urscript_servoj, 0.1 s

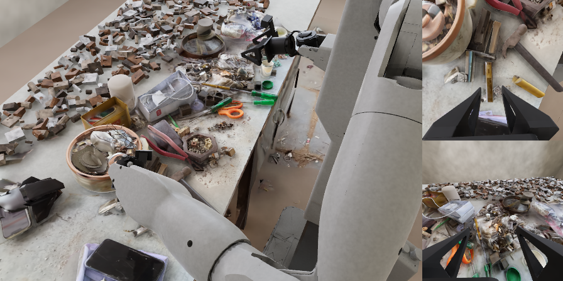R joints 30 -4 -4 125 -5 -27 1, 452 -260 194, 93 -1 -36, -1 -100 1, 89. L joints -4 61 -18 -101 3 35 55, 458 373 93, 16 -31 -94, -90 -44 -1, 40. Camera 52 754 904, 32 -59 -74, -88 -48 0
servoj([0.5190, -0.0692, -0.0670, 2.1864, -0.0824, -0.4708, 0.0133]) # right
rq_move(2) # right
servoj([-0.0781, 1.0638, -0.3154, -1.7680, 0.0564, 0.6037, 0.9535]) # left
rq_move(141) # left

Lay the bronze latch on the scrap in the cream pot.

servoj([-0.0824, 1.0582, -0.3185, -1.7595, 0.0533, 0.6015, 0.9469]) # left
